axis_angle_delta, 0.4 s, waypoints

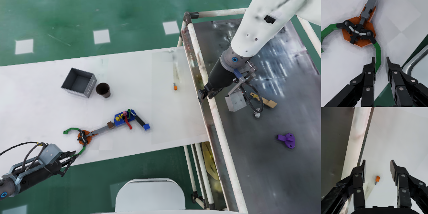R 368 -217 227, -5 -1 -100, -43 90 1, 41. L 162 345 55, 37 -32 -87, -64 -77 1, 17. Camera 138 0 809, 32 -6 -95, -2 -100 5

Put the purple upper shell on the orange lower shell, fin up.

right position: -6.0 -15.4 -0.6; rotation: -0.58 0.38 0.72 26.4; gripper: 4.8
left position: 0.0 0.3 0.4; rotation: 0.81 -0.57 -0.13 0.4; gripper: 1.7
